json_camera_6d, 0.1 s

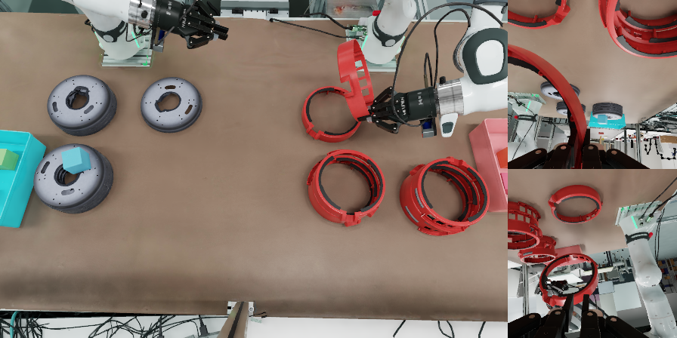R -83 -359 801, 92 14 38, 10 -99 13, 13. L 298 -146 833, -85 11 51, -3 97 -26, 10. Camera 1056, 0 -33 -95
{"right": {"position": [-0.083, -0.359, 0.801], "rotation": [-0.390, 0.081, 0.917, 0.097, -0.987, 0.129], "gripper": 0.013}, "left": {"position": [0.298, -0.146, 0.833], "rotation": [0.525, 0.232, 0.819, -0.025, 0.966, -0.258], "gripper": 0.010}}

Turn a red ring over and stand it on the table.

{"right": {"position": [-0.163, -0.347, 0.861], "rotation": [-0.663, 0.245, 0.707, 0.010, -0.942, 0.336], "gripper": 0.014}, "left": {"position": [0.374, -0.152, 0.876], "rotation": [0.730, 0.331, 0.598, -0.126, 0.925, -0.358], "gripper": 0.000}}
